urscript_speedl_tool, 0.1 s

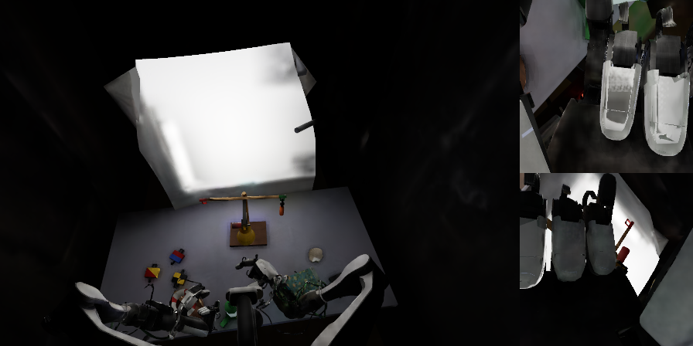R -107 1061 381, -99 -15 -3, 5 -14 -99, 77, tips 40 118 69, 42 15 77, 27 72 3, 40 72 -13, 54 69 -27. L -204 1064 311, 30 47 83, 69 49 -53, 35, tips 30 -94 68, 27 -33 70, 28 -67 7, 43 -64 -4, 59 -60 -15. Camera 1175, -2 76 65, 100 3 0

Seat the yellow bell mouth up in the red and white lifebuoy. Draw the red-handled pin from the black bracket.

speedl(in_tool([-0.026, -0.137, 0.025, -0.03, -0.50, 0.21]), a=5) # right
rq_move(16) # right
set_thumb([-0.004, 0.018, 0.000]) # right
set_index([-0.003, -0.011, 0.001]) # right
set_middle([0.000, 0.000, 0.000]) # right
set_ring([0.000, 0.000, 0.000]) # right
set_little([0.000, 0.000, 0.000]) # right
speedl(in_tool([0.054, -0.070, 0.042, 0.31, 0.25, 0.37]), a=5) # left
rq_move(143) # left
set_thumb([0.000, 0.000, 0.000]) # left
set_index([0.000, 0.000, 0.000]) # left
set_middle([0.000, 0.000, 0.000]) # left
set_ring([0.000, 0.000, 0.000]) # left
set_little([0.000, 0.000, 0.000]) # left
